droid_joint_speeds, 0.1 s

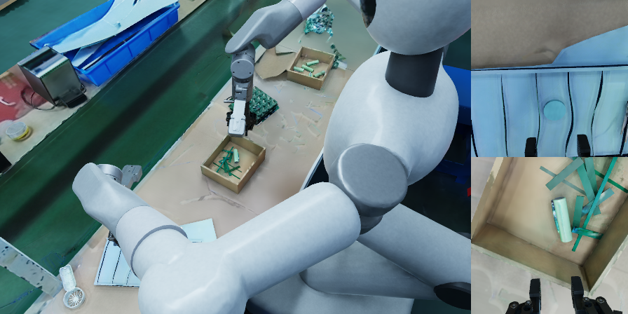R joints 96 29 -115 -100 27 37 56, 366 -66 98, -3 6 -100, 90 44 0, 26. L joints -99 58 124 -83 -36 43 -54, 422 382 88, 0 0 -100, -87 -50 0, 34. Camera 33 557 933, 29 -51 -81, -87 -49 0

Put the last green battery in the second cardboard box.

[-0.08, -0.63, -0.07, 0.26, -0.18, -0.11, 0.03, 0.65, 0.00, 0.00, 0.00, 0.00, 0.00, 0.00, 0.00, 0.50]
